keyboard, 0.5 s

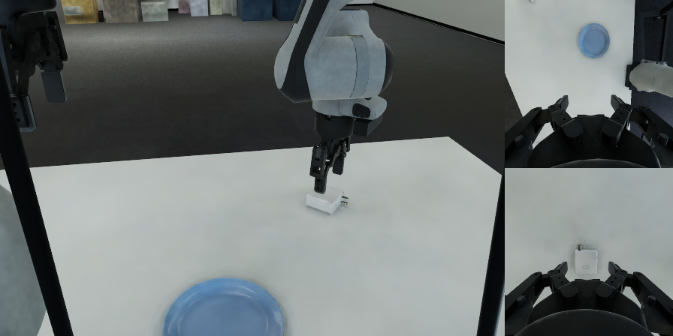R 159 434 723, 1 100 -3, -54 -2 -84, 85. L -239 169 437, -1 100 -3, 6 -3 -100, 85. Camera 499, 0 49 87, 100 0 0

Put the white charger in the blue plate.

R> d1 f25 w1
